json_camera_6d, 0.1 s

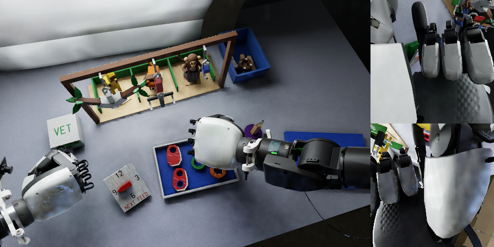R 81 48 601, 2 20 98, 95 30 -8, 40, tips 22 107 81, 26 44 88, 23 74 8, 41 72 -2, 58 70 -13. L -276 81 573, -17 -11 98, 95 -28 13, 28, tips 34 -100 70, 36 -50 77, 15 -76 6, 30 -74 -6, 46 -72 -18. Camera 636, 0 -37 -93
{"right": {"position": [0.081, 0.048, 0.601], "rotation": [0.309, -0.933, 0.187, 0.951, 0.298, -0.085], "gripper": 0.040, "thumb": [0.022, 0.107, 0.081], "index": [0.026, 0.044, 0.088], "middle": [0.023, 0.074, 0.008], "ring": [0.041, 0.072, -0.002], "little": [0.058, 0.070, -0.013]}, "left": {"position": [-0.276, 0.081, 0.573], "rotation": [-0.261, -0.953, -0.153, 0.950, -0.281, 0.134], "gripper": 0.028, "thumb": [0.034, -0.100, 0.070], "index": [0.036, -0.050, 0.077], "middle": [0.015, -0.076, 0.006], "ring": [0.030, -0.074, -0.006], "little": [0.046, -0.072, -0.018]}}

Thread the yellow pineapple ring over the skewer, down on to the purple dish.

{"right": {"position": [0.113, 0.025, 0.583], "rotation": [0.292, -0.945, 0.148, 0.956, 0.285, -0.067], "gripper": 0.022, "thumb": [0.022, 0.107, 0.081], "index": [0.026, 0.044, 0.088], "middle": [0.023, 0.074, 0.008], "ring": [0.041, 0.072, -0.002], "little": [0.058, 0.070, -0.013]}, "left": {"position": [-0.276, 0.081, 0.573], "rotation": [-0.259, -0.954, -0.154, 0.951, -0.280, 0.134], "gripper": 0.034, "thumb": [0.034, -0.099, 0.070], "index": [0.036, -0.050, 0.076], "middle": [0.015, -0.076, 0.006], "ring": [0.030, -0.074, -0.006], "little": [0.046, -0.072, -0.018]}}
